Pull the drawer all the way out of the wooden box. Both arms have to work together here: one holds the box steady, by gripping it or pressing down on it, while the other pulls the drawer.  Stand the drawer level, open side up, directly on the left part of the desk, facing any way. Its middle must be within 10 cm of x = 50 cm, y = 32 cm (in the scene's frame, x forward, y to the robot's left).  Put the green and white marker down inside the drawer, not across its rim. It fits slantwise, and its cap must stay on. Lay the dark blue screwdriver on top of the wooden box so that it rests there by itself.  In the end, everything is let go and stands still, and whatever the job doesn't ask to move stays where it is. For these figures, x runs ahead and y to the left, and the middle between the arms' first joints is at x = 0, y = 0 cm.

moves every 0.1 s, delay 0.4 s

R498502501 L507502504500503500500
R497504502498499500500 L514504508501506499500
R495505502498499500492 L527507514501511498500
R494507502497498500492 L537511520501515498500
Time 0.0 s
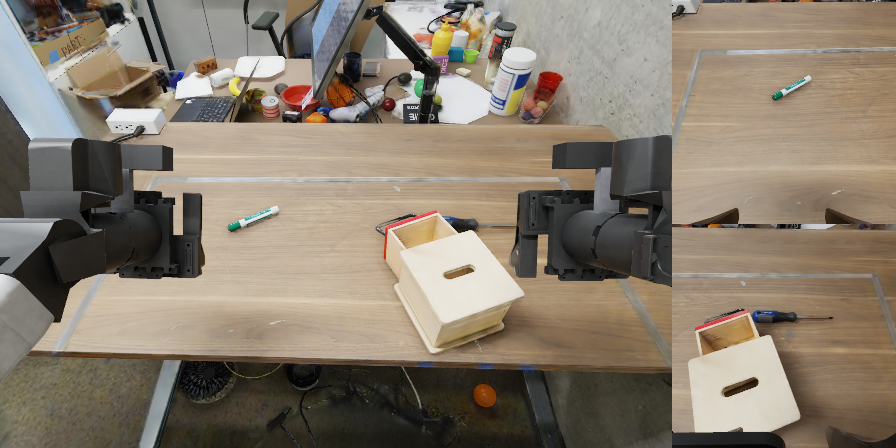C546 R566605334497567574600500503073 L444602335501567574600503495074

R495508503497499500500 L539515521500516498500
R494510504496499500496 L540515522500517498492
R494511504495498500493 L540512523501517498492
R493511504495498500500 L539510523502517498500
R493512504495498500494 L541509524503518498500
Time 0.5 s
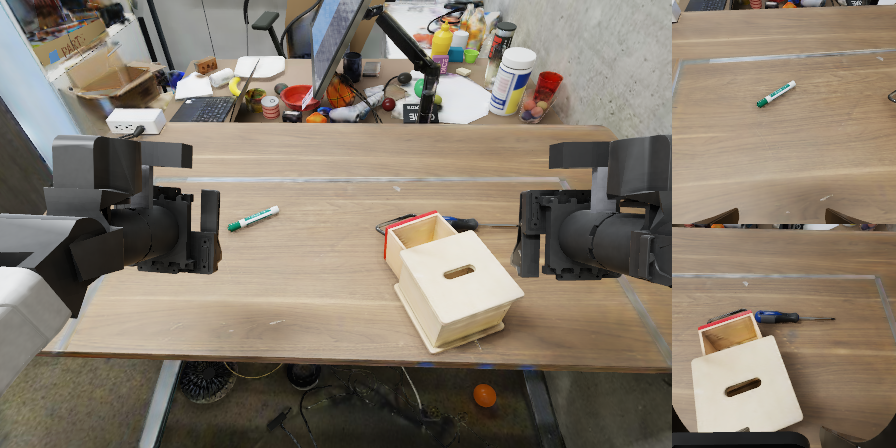C546 R565605334497567574600500504063 L451603339509566575599502487074

R491514504494498500489 L542509524503518497500
R490515504494498499500 L541509523503518497500
R490515504493498499494 L543510523503518497494
R491516503493498499490 L543510522503519498494
R493515503493499499500 L542510521503518498500
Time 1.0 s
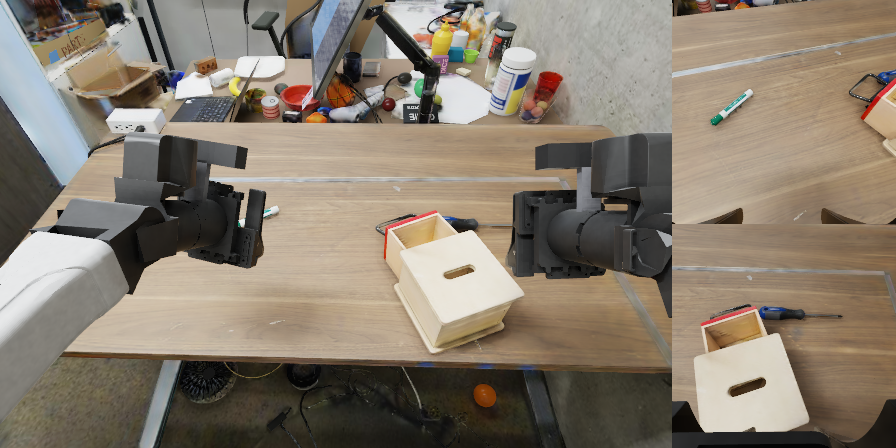C546 R563607336495569572600500507047 L466608346525565572595499468067

R493516502493499499493 L543511521503519498500
R492516502493499499489 L543512521503519498500
R491516501492499499500 L541512520502519498500
R491517501492499499494 L543513520502519498493
R491518501492499499489 L543513519502519497493
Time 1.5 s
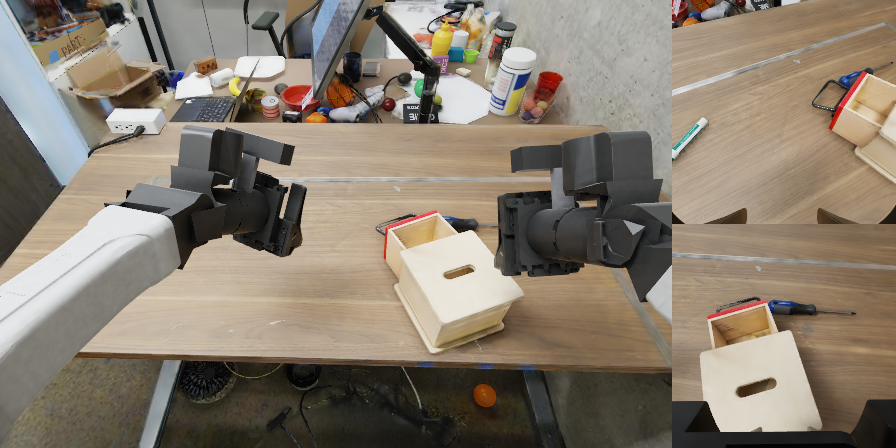C546 R559611338492572569599500511035 L481611354542562566586497449060

R492518500492499499500 L542513518502519498500
R493517499492499499496 L543515517501519498500
R494516499492499499492 L543516517501520498500
R494515499492499499500 L541517515501519498500
R495514498493499499500 L539519511500518499494
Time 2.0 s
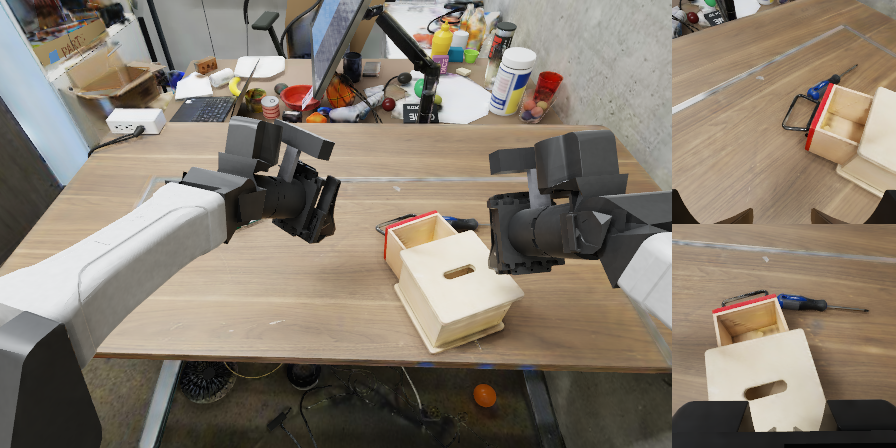C546 R555615339491576565599500514016 L495614363557558558573496432052

R495513497493499499500 L535520508499517499494
R496512496494500499500 L531519506498515500500
R497511497494500500500 L525520502497513500500
R498511497494500500500 L519521499496511501500
R498511497494500499490 L516522497495510501500
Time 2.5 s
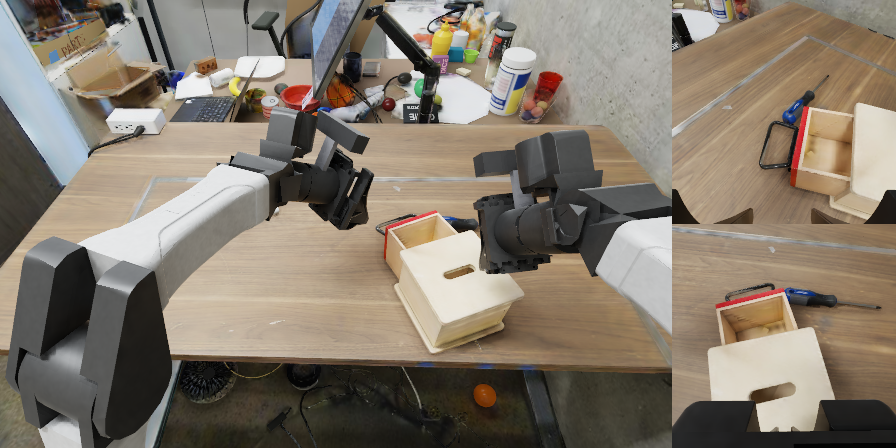C546 R553618341490578561599500516010 L510616372570553548558497419047

R497512497494500499490 L514522496495508502500
R497512496494500499500 L513522496495507502500
R497512496494500499500 L512522495495507502500
R498511496494500499500 L512521495495507502500
R498511497494500499500 L511522496495507502500
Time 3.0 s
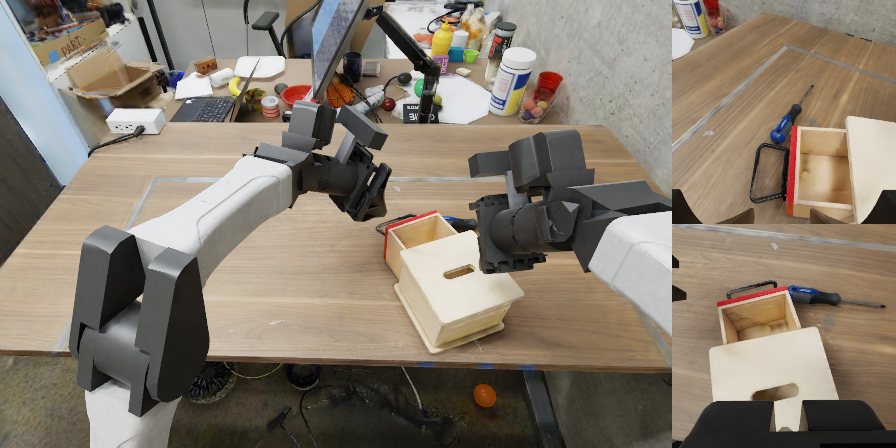C546 R552618341490579560599500517000 L518617377577550541548499412047

R498511497495500499500 L509522495494506502500
R498510496495500500500 L506522493494504502500
R499510495495500500500 L504522491494503502500
R499509495495500500500 L503521491494503503500
R499509495495500499500 L503521491494503503500
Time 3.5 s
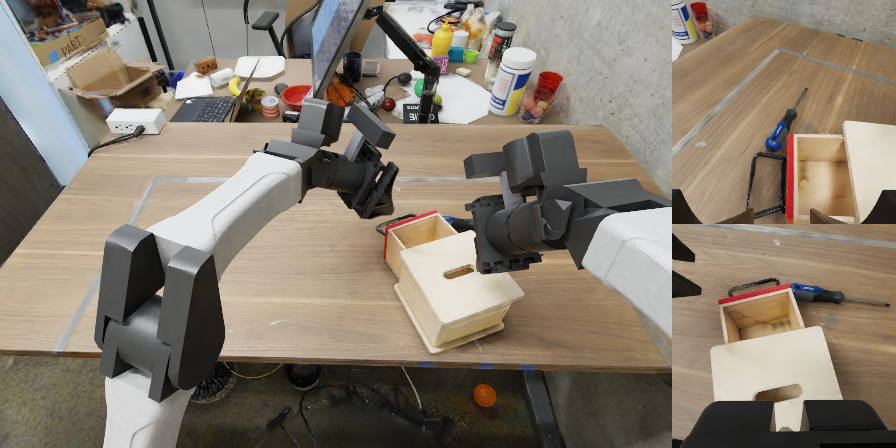C546 R551619341489580559598501517000 L522617378579549537543499410047

R499510495495500499500 L503521491494503503500
R499509496495500499500 L504520492495503502500
R499509496495500500500 L504519493495503502500
R499510496495500500500 L503517494495502502500
R499510495495500500500 L502515495496502502500
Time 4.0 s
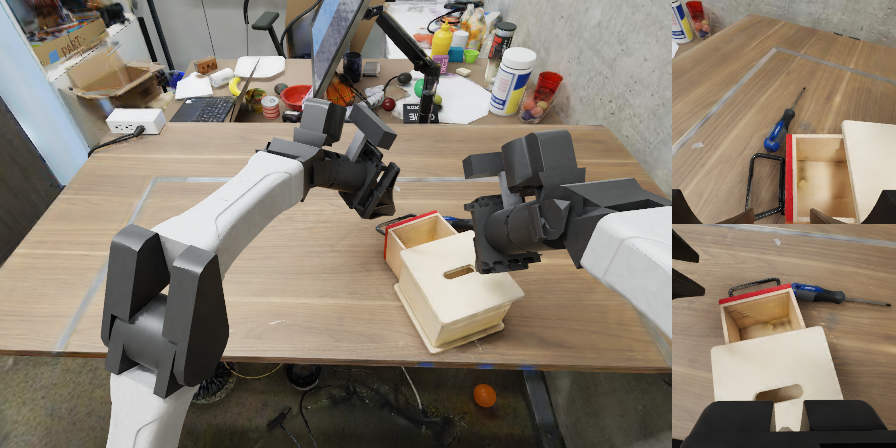C546 R551620341489580559598501518000 L522618378579550536542499409047

R499510495495500499500 L501513496497501501500
R500510495495500499500 L502512496497501501500
R500510495495500499500 L502512496497501501500
R499510495495500500500 L502512496497501501500
R499510495495500500500 L502512496497501501500
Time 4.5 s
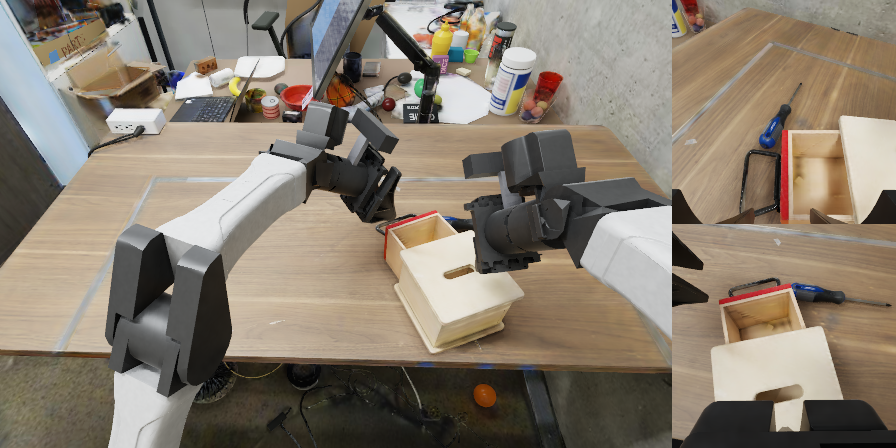C546 R551620341489580559598501518000 L523620377579551533540497409047

R499510495495500500500 L502511497497501501500
R499510495495500499500 L501511497497501501500
R500510495495500499500 L501510497
R500509496496500499500 L500508498
R499507496496500500500 L500506498
R499507496497500500500 L500506498
R499507496497500500500 L500506498
R499507496497500500500 L500506498
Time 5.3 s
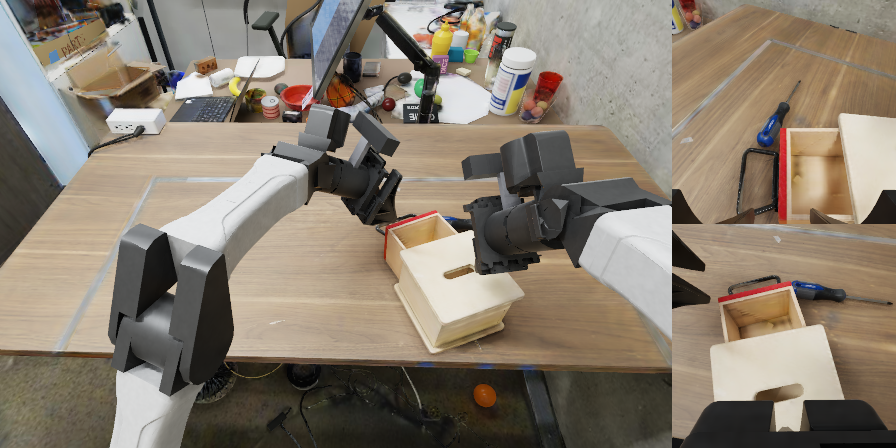C546 R551620341489581558598501518000 L523621377579552533540496408047

R499507497497500500500 L500506498
R499507496497500500500 L500506498
R500507497497500500500 L500506498
R500514497497500499500 L506505500
R500521498497500499500 L512505502
R501530499497500499500 L522507505
R500536500 L529509507
R501539493493500499500 L524516506
R502540486489500499500 L516523505498498501500
R503540477485500498500 L506528504497497501496
R500500500500500500500 L500500500500500500500
R500500500 L500500500
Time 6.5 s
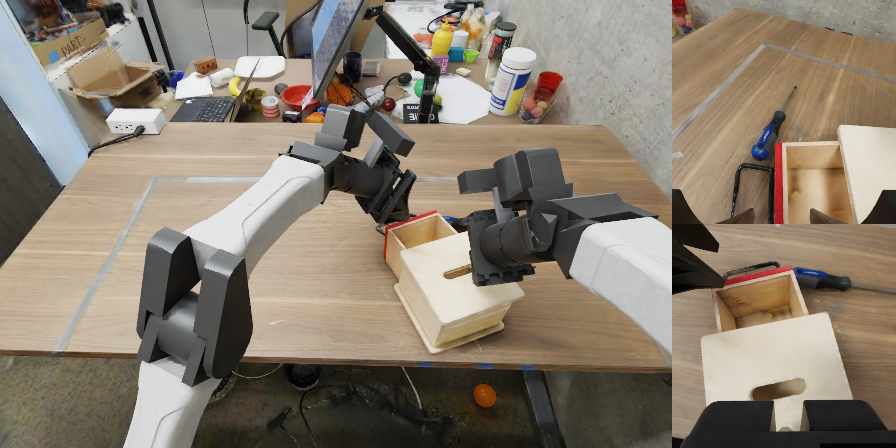C546 R551627340490583555598501518000 L531623379581551530537497407047

L499497500500500500507
L499497500500500500505
L499497500
L499497500
L499497501
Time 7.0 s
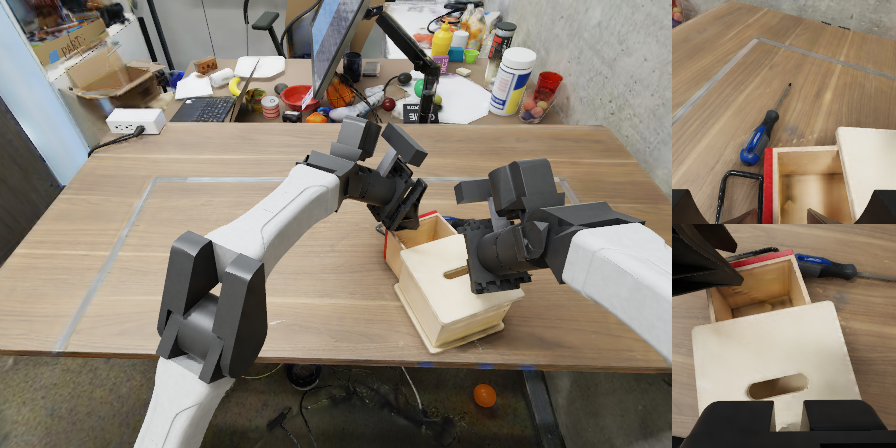C546 R551630339490584553598501517000 L535627378581552528536496407043

R501513491494500499500 L498506505500497500496
R502525483489500498500 L497516509500495500500
R504536474484500498500 L499524510500495500500
R505548466479500497500 L500531509499496501500
R505547467479500497500 L501529508499496501500
R505546467479500497500 L501526507499497500500
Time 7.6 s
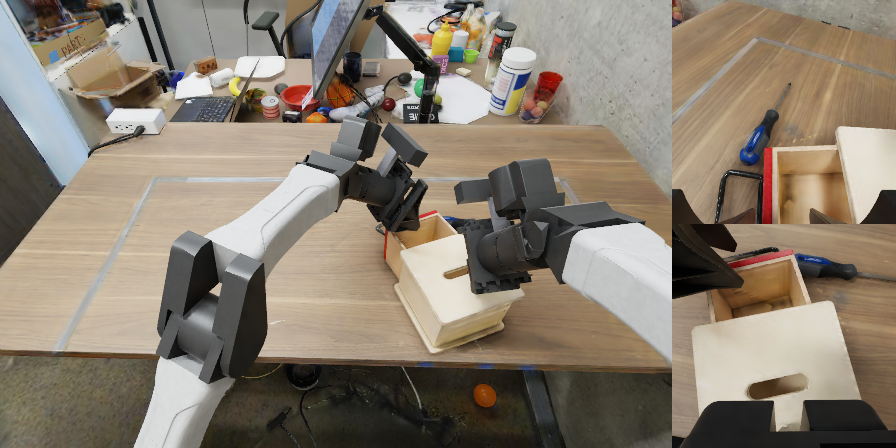C546 R551630339490584553598501517000 L535628378581552528536496407044

R505547467479500497500 L500518505500497500500
R505546467479500497500 L500511505
R505546467479500497500 L500508504500497500460
R505546467479500497500 L499508503499497501460
R505546467479500497500 L499508503499497501470
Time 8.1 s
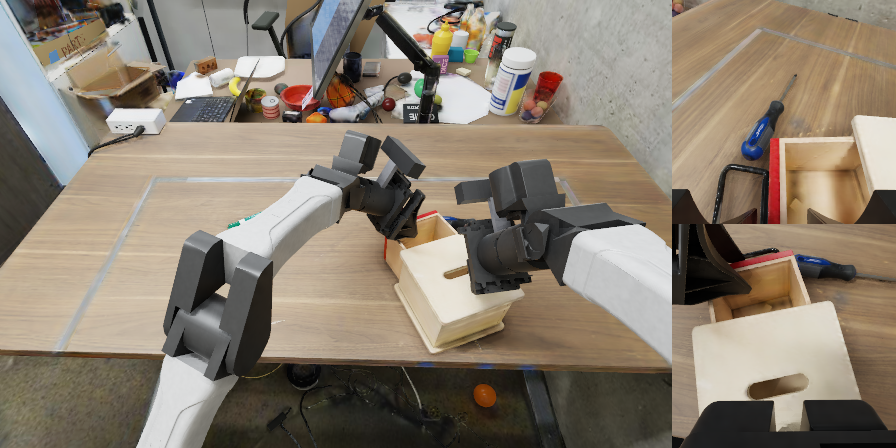C546 R551630339490584553598501517000 L535635380580552529537495407043

R505546467479500497500 L499508501499498501487
R505546467479500497500 L499509501499498501488
R505546467479500497500 L499509501499498501488
R505546467479500497500 L498501504501498502490
R505546467479500497500 L497493506503498503490
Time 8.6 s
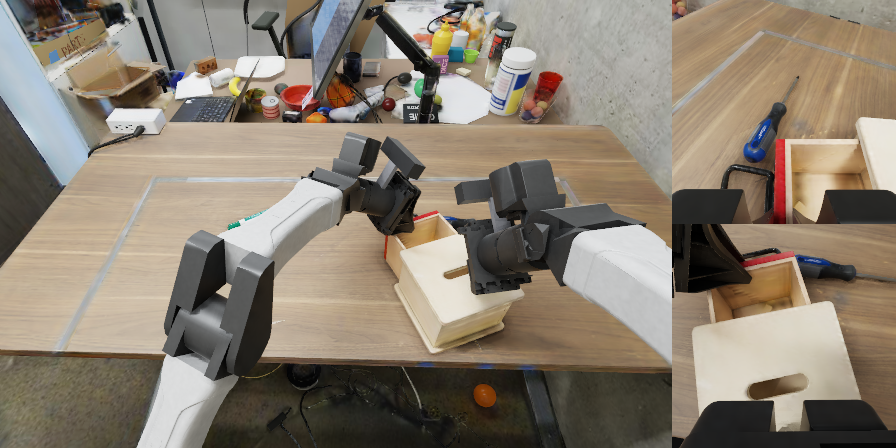C546 R551630339490584553598501517000 L536635380580551530538496408012

R505546467479501497500 L492484516506497503490
R505546467479500496500 L487477526509495503490
R505546467479500497500 L478476535508489501490
R505546467478500497500 L471476539507484500490
R505546466478500497500 L461474541507476498490
R505546466478500497500 L455471540506471497490
R505547466478500497500 L451464533507472496490
R505546466478500497500 L449452528510474497490
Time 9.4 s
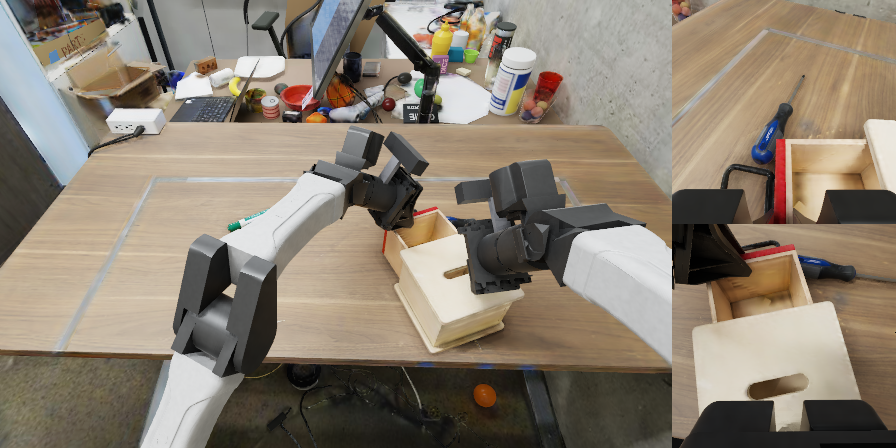C546 R551630339490584554598501517000 L535634383578554533539500408012

R505546466478500497500 L451444526512477497490
R505546466478500496500 L449441521513479496490
R506546466478500496500 L450437517513481494490
R505546466478500496500 L451436512513482494490
R505546466478500497500 L467437513514487493490
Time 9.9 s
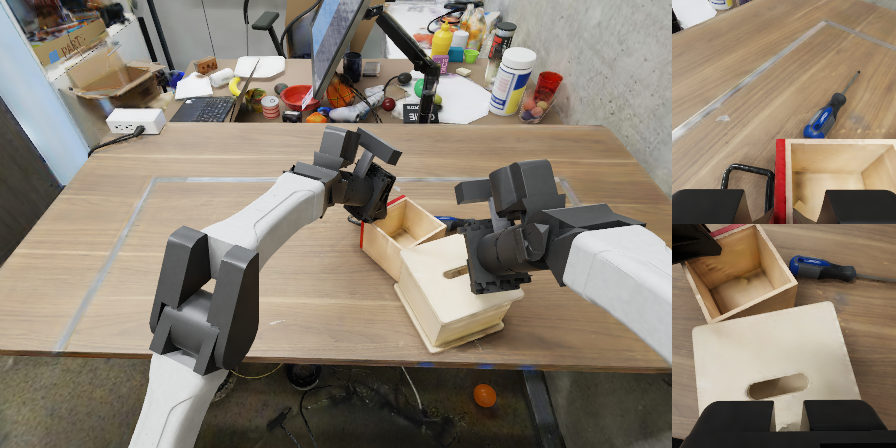C546 R551630339490584554598501517000 L521636391565557550562499421012

R505546466478500497500 L468441509514487493490
R505546466478500497500 L466446503514486494490
R505546466478500497500 L458452496512484494490
R505546466478500497500 L467452501512486494490
R505546466478500497500 L464451503513485494490
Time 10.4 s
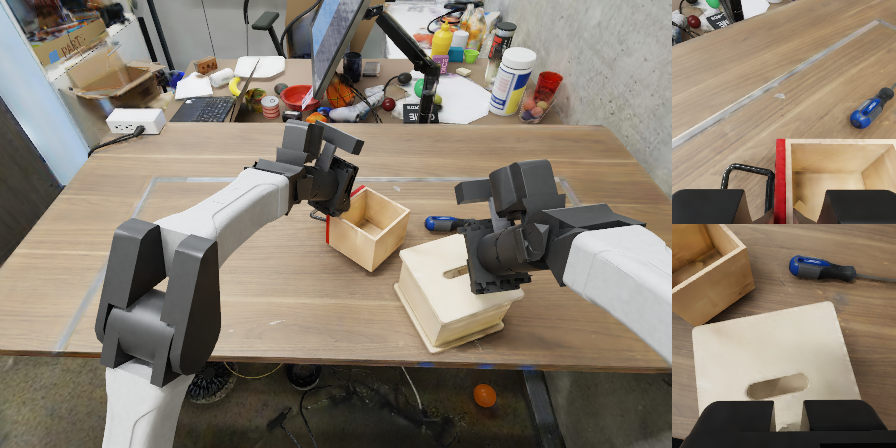C546 R551630339490584554598501517000 L503631392553557562575502434012

R505547466478500497500 L462451502515484494490
R505546466478500496500 L457455495514483495490
R505546466478500496500 L465455499513486495490
R505546466478500497500 L464454501514485495490
R505546466478500497500 L462455500515484495490
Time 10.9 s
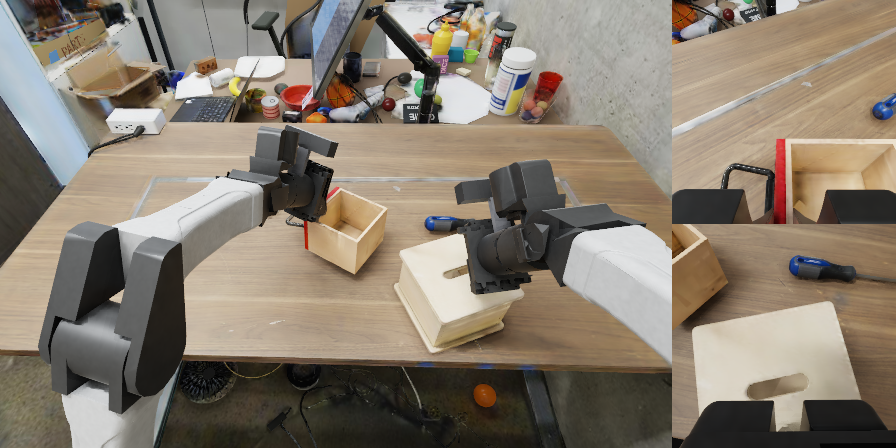C546 R551630339490584554598501517000 L491630387544558569584502445012

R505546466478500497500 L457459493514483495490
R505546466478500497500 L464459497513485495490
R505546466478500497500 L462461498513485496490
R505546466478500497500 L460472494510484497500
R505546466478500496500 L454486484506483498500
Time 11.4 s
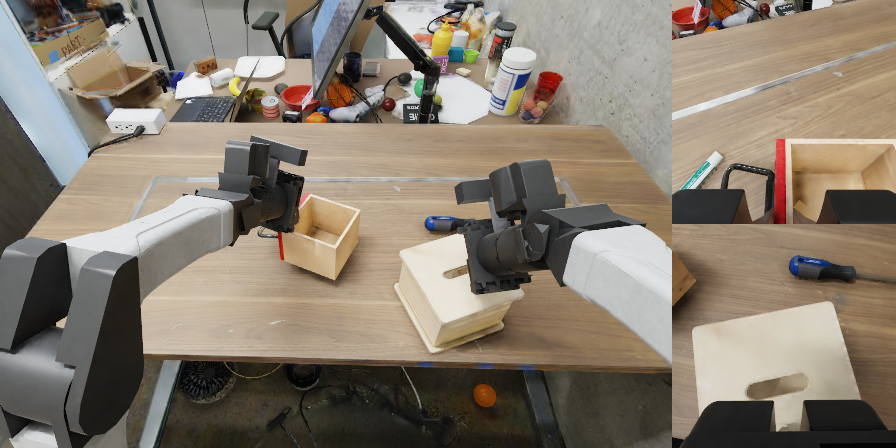C546 R551630339490584554598501517000 L478630381532558575591503458012

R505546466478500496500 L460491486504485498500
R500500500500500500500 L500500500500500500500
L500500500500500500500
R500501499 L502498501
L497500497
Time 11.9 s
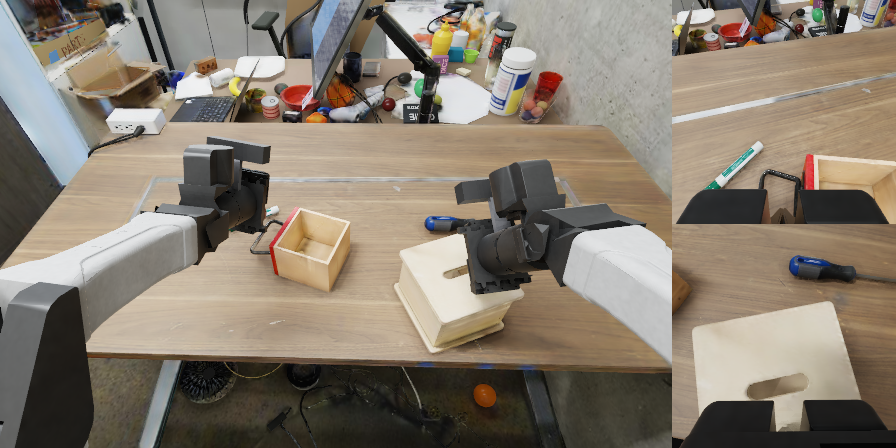C546 R551630339490584554598501517000 L465624377522551583596503473000

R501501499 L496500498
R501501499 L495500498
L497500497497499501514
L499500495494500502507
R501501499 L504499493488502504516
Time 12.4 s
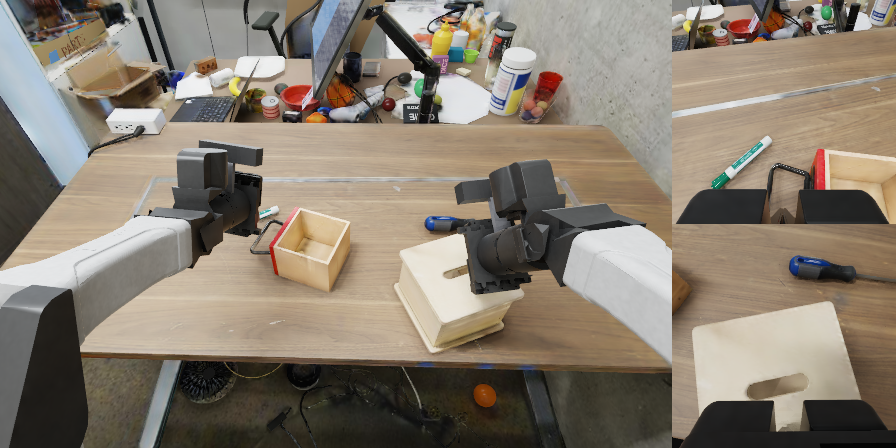C546 R551630339490584554598501517000 L463624377520551584597503475000

R501501499 L509498492483504506505
L513500489478505507522
L512506483474505509509
L510515479470505510519
L509521476468505511510
L507534482472504509511
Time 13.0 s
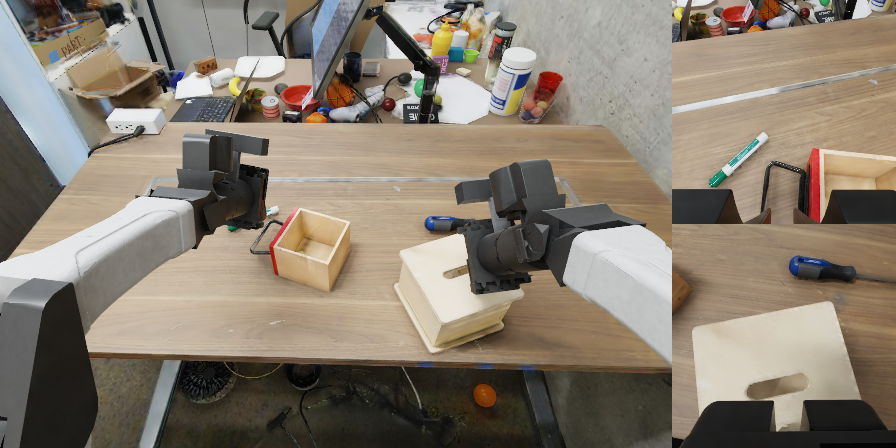C546 R551630339490584554598501517000 L465622377521559578596503472020

L506543488476503508500
L501539490482501507500
L500536498488500505500
L500530505495499504500
L500521510
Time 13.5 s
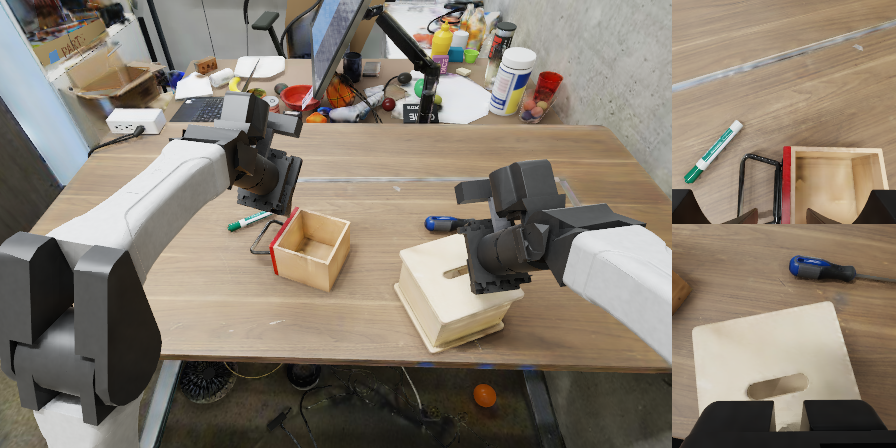C546 R551630339490584554598501517000 L474624378522579558593502463042

L501517513
L501508513503499501500
L500501512504499501500
L499496510504499501460
L499494510504499501460
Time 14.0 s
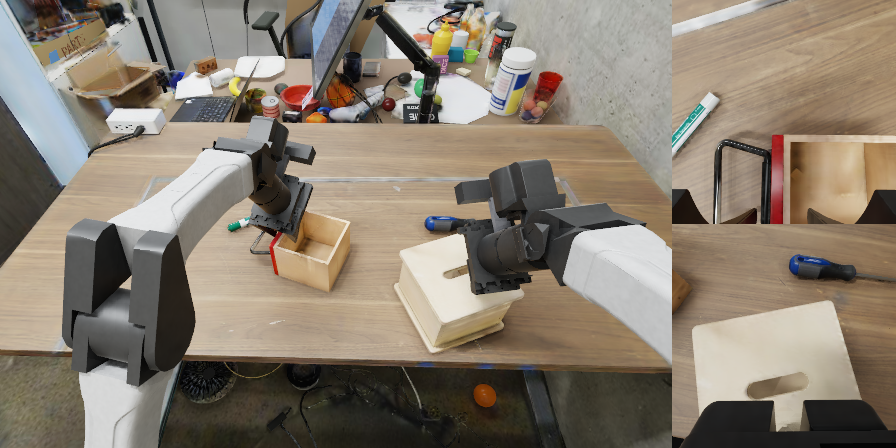C546 R551630339490584553598501517000 L475639377519588544592500462043

L499495509504499501469
L499496508504499501488
L499496507503499500488
L499496507503499500488
L499486507504499500490
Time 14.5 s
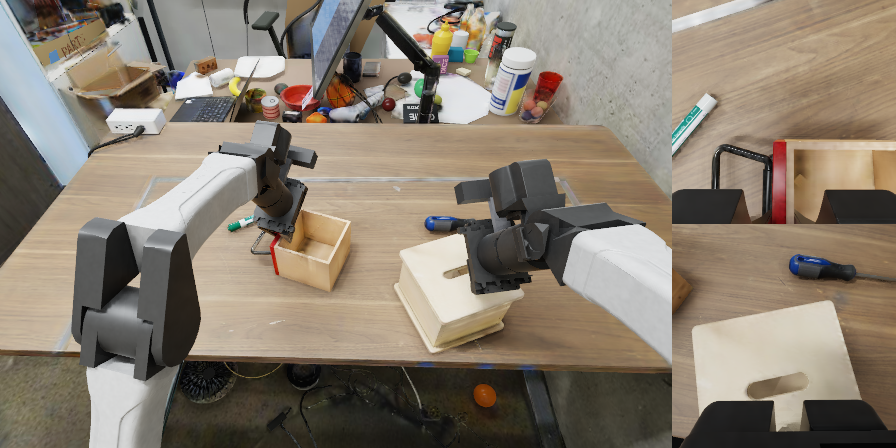C546 R551630339490584553598501517000 L475641378518588544592501462012

L499476508504499500490
L497459509506499500490
L496444511508498499490
L482446504508494499490
L469455495506490499490
L467468488503490500490
L457471485503487500490
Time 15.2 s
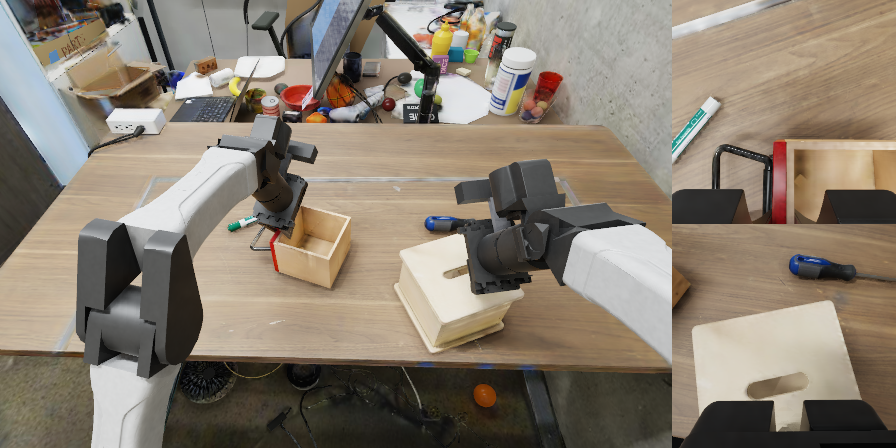C546 R551630339490584553598501517000 L475637379517588545593501462012

L453470487506485499490
L452470486508483499490
L452470490510483499490
L453471495512483499490
L454473497512483499490
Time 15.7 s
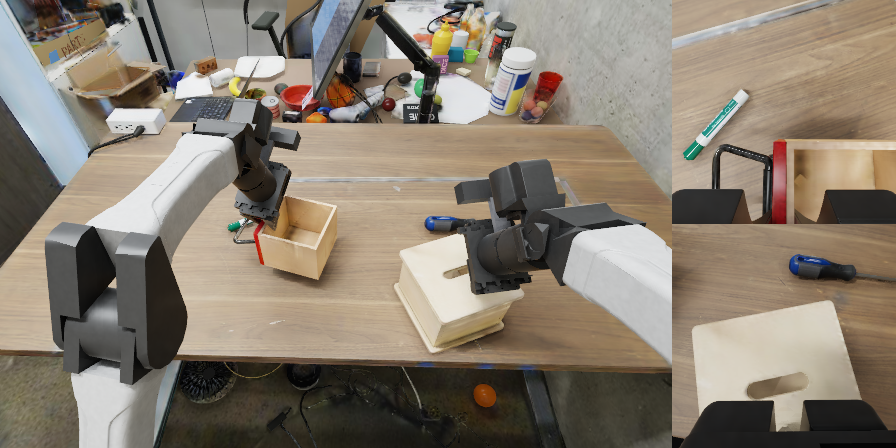C546 R551630339490584553598501517000 L467631376513588545595502468012

L467474501512486499490
L466475500511486499490
L464476499511486500490
L457476494511484500490
L466475497511487500490
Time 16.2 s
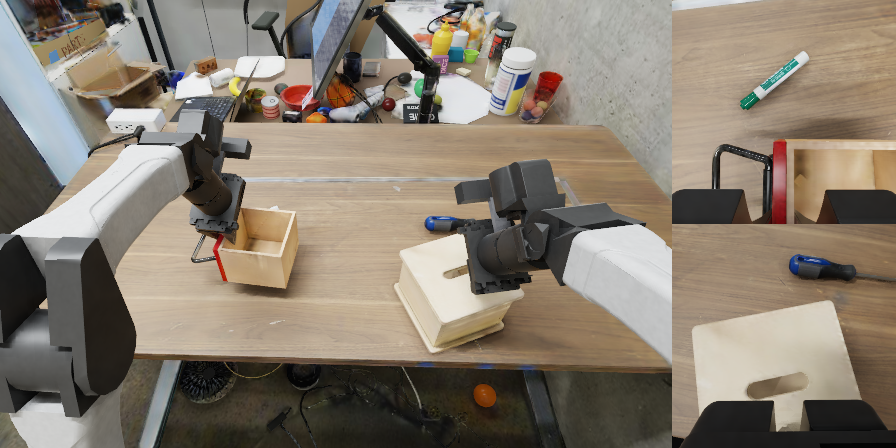C546 R551630339490584553598501517000 L449631368504589545599502486012

L463478497511487500490
L462482498511487501490
L463486497511488501490
L467492497510490501490
L472494500510492501490
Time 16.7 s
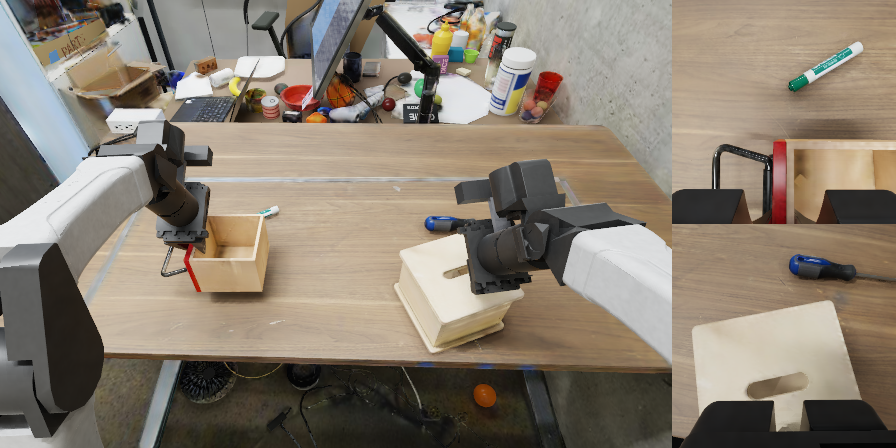C546 R551630339490584553598501517000 L436632363498589545600502500012

L479493504510494501490
L487492506510496501490
L491490508510497501490
L493490508509498501490
L493489507509498501490
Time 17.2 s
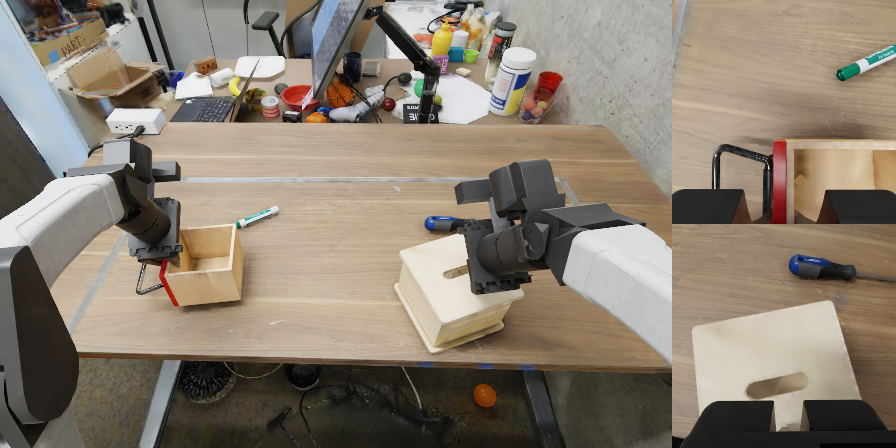C546 R551630339490584553598501517000 L425637358493590544599503511012

L493489507509498501490
L493489506508498501490
L493491504506497501490
L493493502505497501490
L493496501505497502490
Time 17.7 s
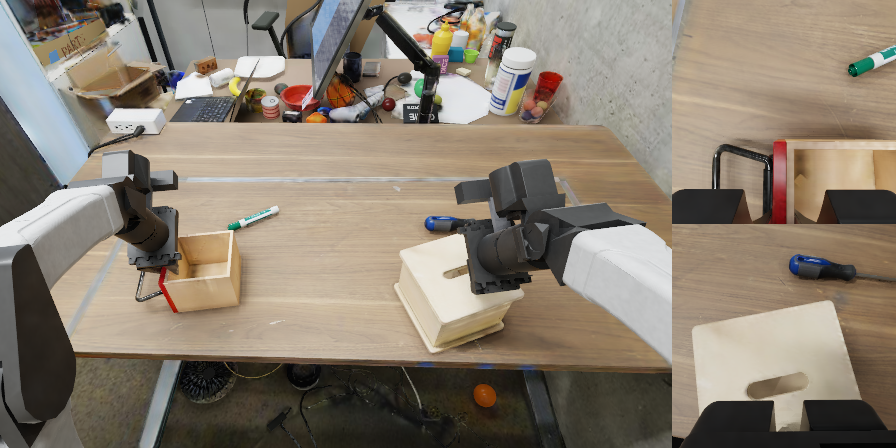C546 R551630339490584553598501517000 L424641358493589545599502512012

L493495501504497502490
L493495499504497501490
L494495499503498501490
L494495499503498501490
L494495499503497501490
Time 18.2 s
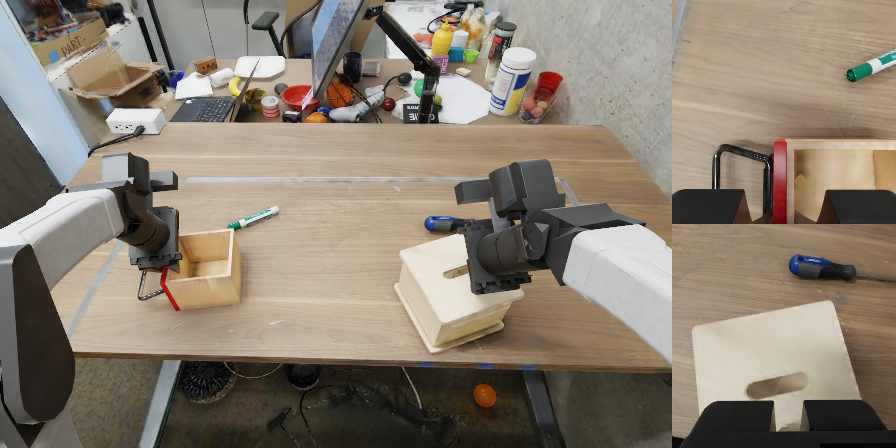C546 R551630339490584553598501517000 L424641359493588547599502512012

L494495499503497501490
L493495499503497501490
L494495499503497501490
L493495499503497501490
L493495499503497501490
L494495499503497501490
L493495499503497501490
L493495499503497501490
L493495499503497501490
L493495499503497501490
L493495499503497501490
L494495499503498501490
L495495500502498501490
L496496501
L498496501
L498496501
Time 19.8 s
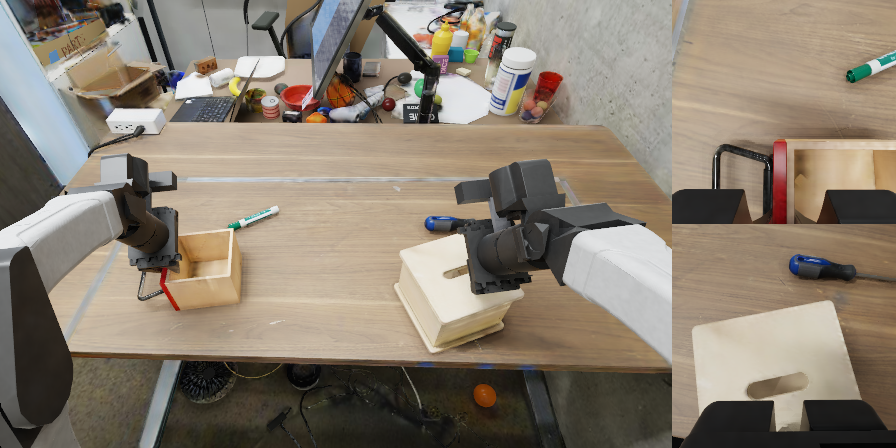C546 R551630339490584553598501517000 L424641359493587548599501512012

L498496501
L498496501
L498496501
L498496501
R500492497500500500514 L498496501501499501528
R501484494500500500505 L499496501501500501528
R503471501501494499510 L499496501501500501526
R505458511505488499500 L500497501501500500505
R504458517507487500509 L501498500
